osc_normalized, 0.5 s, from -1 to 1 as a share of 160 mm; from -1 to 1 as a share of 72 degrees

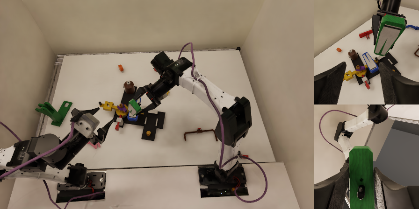R 201 48 293, -37 77 -53, -70 -60 -38, 40. L 136 142 365, 80 -60 -4, -59 -76 -28, 57. Camera -169 -24 945, 51 -1 -86, -4 -100 -1

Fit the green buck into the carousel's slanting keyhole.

[0.003, -0.001, 0.000, 0.000, 0.000, -0.001, 0.39, -0.023, -0.076, -0.230, 0.039, -0.045, -0.082, -0.40]
